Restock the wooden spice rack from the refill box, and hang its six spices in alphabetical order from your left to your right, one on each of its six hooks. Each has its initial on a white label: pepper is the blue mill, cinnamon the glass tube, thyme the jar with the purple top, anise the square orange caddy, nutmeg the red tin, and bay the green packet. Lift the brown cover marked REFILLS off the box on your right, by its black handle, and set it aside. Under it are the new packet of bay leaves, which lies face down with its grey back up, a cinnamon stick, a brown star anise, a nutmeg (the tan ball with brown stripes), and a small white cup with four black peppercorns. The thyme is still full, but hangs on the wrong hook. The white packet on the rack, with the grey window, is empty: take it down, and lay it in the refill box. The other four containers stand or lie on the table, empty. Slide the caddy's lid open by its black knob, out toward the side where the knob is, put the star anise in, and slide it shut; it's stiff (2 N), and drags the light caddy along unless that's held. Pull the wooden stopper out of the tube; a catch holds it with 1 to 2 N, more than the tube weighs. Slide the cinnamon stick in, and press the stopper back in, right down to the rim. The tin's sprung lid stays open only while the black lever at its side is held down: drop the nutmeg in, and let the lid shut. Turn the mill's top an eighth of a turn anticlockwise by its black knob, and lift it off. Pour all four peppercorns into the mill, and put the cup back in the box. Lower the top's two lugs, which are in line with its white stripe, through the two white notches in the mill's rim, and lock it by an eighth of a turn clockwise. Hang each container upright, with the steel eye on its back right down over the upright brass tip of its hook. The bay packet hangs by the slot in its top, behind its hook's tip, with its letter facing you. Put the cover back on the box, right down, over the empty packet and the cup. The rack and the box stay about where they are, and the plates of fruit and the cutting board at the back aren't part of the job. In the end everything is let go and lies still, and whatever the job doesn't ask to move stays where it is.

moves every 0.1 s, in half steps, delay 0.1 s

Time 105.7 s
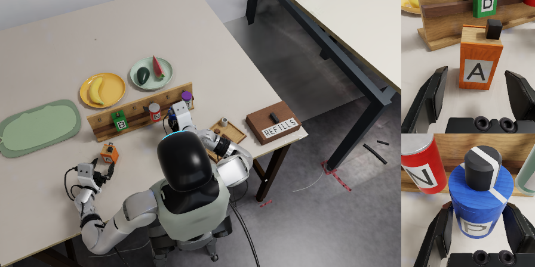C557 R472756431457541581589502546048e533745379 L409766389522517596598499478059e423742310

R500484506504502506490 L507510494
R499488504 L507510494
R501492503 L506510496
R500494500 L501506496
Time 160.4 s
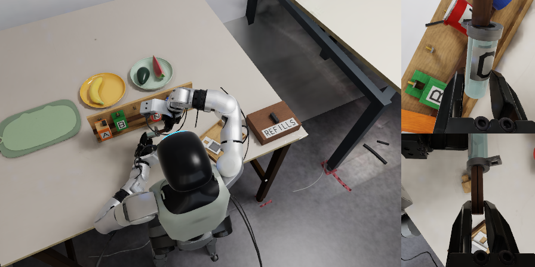C557 R467745408470595497501503600012e516694396 L448757411504509599549586490024e424746326

L504494501
L504494501
L502496501
L502496501
L502496501
L502496501
L502496501
L502496501
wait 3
R504502501
R508502501
R506502500
R508502501 L486518498492494503490
R506504502 L481520499492492503490
R502506501 L486516497495494502490
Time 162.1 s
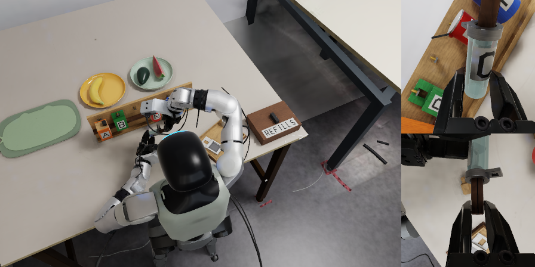C557 R466745408469595498500503600012e517694396 L450754412507506600551586491024e424747327

R497508501 L490514498495496502490
R497508501 L493510497
L496506499
L498504499
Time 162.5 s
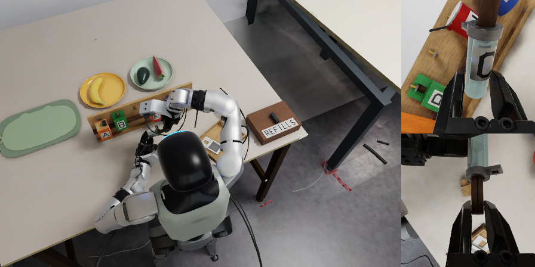C557 R465746408469595497501503600012e516695396 L449756412505508600550586491024e424747327

hold
hold
hold
hold
hold
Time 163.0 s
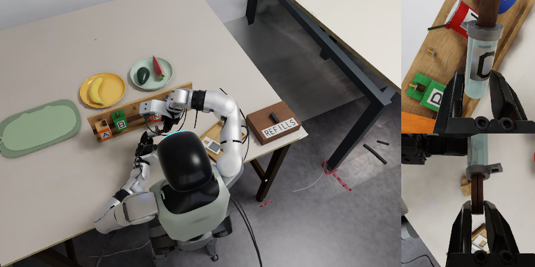C557 R466746408470595497501503600012e515695396 L448756412505509600550586490024e424746327

hold
R491504501
R482508501
R478512502
R478512502
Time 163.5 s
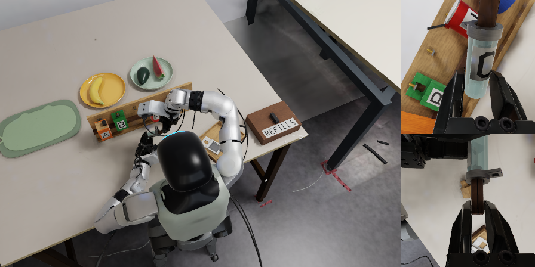C557 R464747408471596497501503600012e514695396 L448756412505509599550586490024e424746326

R487508501
R493504501
R497500501500502500514
R499500502500502500512
